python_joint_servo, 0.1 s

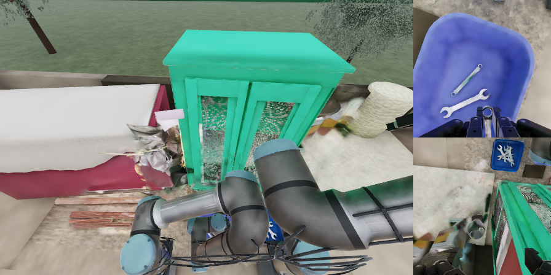R joints 1 -115 75 -52 -61 -89, 267 -529 996, 49 -1 -87, -1 100 -2, 88. L joints 3 -27 143 -205 -90 -190, 151 5 166, 0 1 -100, -97 -24 0, 16. Camera -83 63 1327, 68 0 -73, 0 -100 0
right.servo_j([0.011, -2.004, 1.316, -0.902, -1.061, -1.561])
right.gripper.move(0.088)
left.servo_j([0.059, -0.476, 2.493, -3.585, -1.570, -3.324])
left.gripper.move(0.016)

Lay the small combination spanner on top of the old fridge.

left.servo_j([0.059, -0.485, 2.506, -3.589, -1.570, -3.360])
left.gripper.move(0.000)
